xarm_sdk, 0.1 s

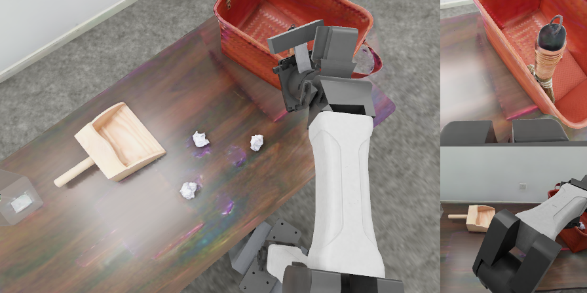R 316 175 183, 41 43 -81, 80 -59 9, 0. Camera 13 162 757, 21 13 -97, 55 -84 0
arm.set_servo_cartesian([316.4, 174.8, 182.7, 173.6, -35.6, 57.1])
arm.set_gripper_position(0)

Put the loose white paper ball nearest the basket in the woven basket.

arm.set_servo_cartesian([296.2, 175.0, 160.7, 175.5, -34.3, 54.1])
arm.set_gripper_position(172)
